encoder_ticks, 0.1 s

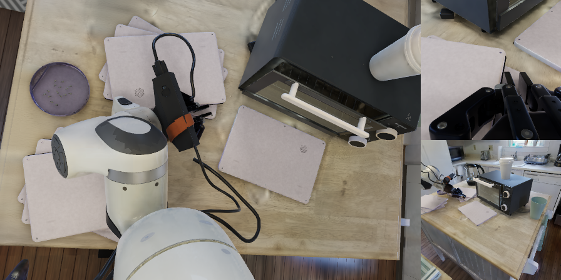R joints 29 36 -7 -118 -70 121 -31, 574 26 38, 30 -80 -52, -94 -35 -2, 14. Camera 454 202 735, 7 -26 -96, -3 -97 26
2373,2452,1965,711,1250,3419,1697,14

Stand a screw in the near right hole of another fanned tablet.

2305,2328,2002,640,1356,3515,1566,14
